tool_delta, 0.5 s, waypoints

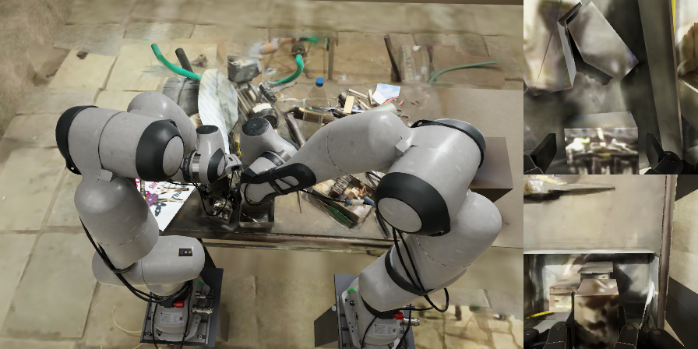R -23 988 509, 0 100 -2, -3 -2 -100, 40. L -153 1094 502, 5 96 -28, 95 -13 -28, 89. Camera 1115, -1 86 51, 100 1 0

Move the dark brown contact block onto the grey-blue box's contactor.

R497493509503499499460 L500500500500500500500
